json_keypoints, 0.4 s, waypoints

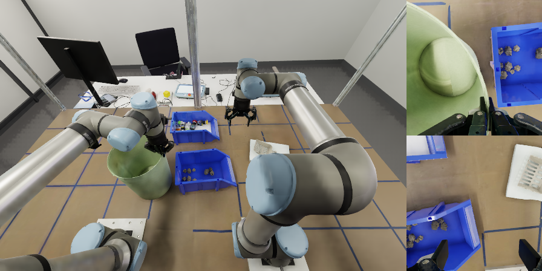R 487 -242 307, -15 0 -99, -9 -100 2, 88. L 328 131 293, 0 0 -100, 0 -100 0, 4. Camera -100 -70 917, 65 2 -76, -1 -100 -3
{"right": {"points": [505.0, -241.6, 426.0, 492.2, -188.6, 306.3, 482.2, -295.7, 308.3]}, "left": {"points": [327.6, 130.4, 412.8, 328.1, 118.4, 292.8, 328.1, 142.7, 292.8]}}

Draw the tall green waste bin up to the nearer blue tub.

{"left": {"points": [326.7, 131.0, 408.4, 327.2, 103.8, 288.4, 327.3, 158.6, 288.5]}}
